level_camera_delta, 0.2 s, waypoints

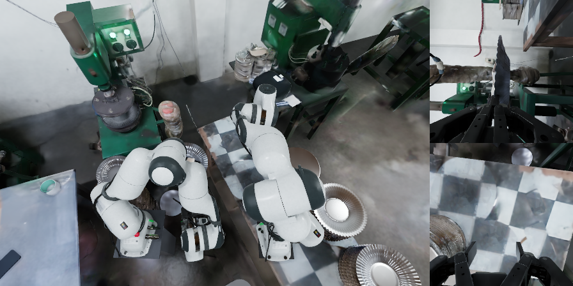R 218 1027 631, 0 100 0, -54 0 84, 70. L -142 1120 377, -17 0 98, 3 100 1, 2. Camera 1245, 1 87 49, 100 -1 0

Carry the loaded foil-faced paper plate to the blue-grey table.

R500500500500500500499 L454485504498478503498
